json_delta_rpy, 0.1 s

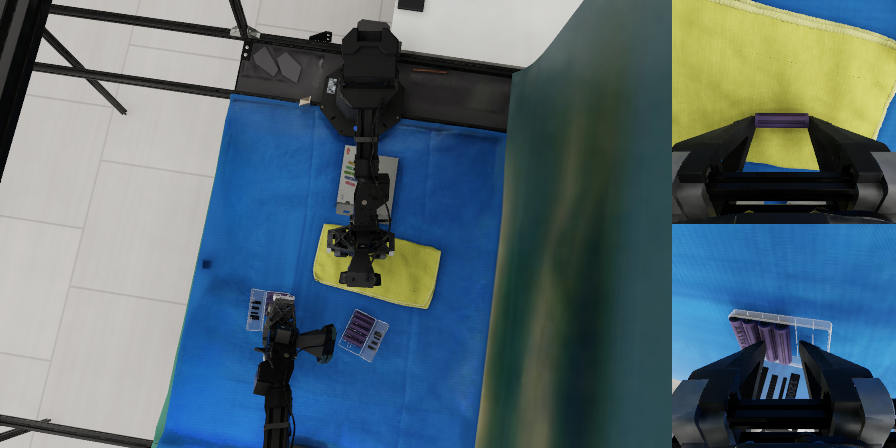R -117 -96 24, -21 32 -93, -3 -95 -32, 30. L 50 82 27, 1 -18 -98, -99 -10 1, 48. Camera 25 -94 1302, -3 18 -98, 99 16 0

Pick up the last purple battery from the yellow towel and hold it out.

{"right": {"position": {"x": 0.5, "y": -0.9, "z": 1.9}, "grip": 0.46}, "left": {"grip": 0.63}}
